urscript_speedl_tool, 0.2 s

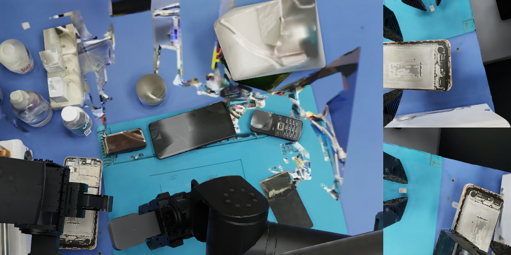R -88 969 -8, -41 90 -12, -29 0 96, 23. L -210 929 39, 0 100 0, -100 0 7, 75. Camera 993, 0 98 19, 100 0 0

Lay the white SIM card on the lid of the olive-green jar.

speedl(in_tool([-0.004, 0.002, 0.008, 0.00, 0.00, 0.00]), a=5) # right
rq_move(196) # right
speedl(in_tool([0.000, 0.000, 0.000, 0.00, 0.00, 0.00]), a=5) # left
rq_move(84) # left
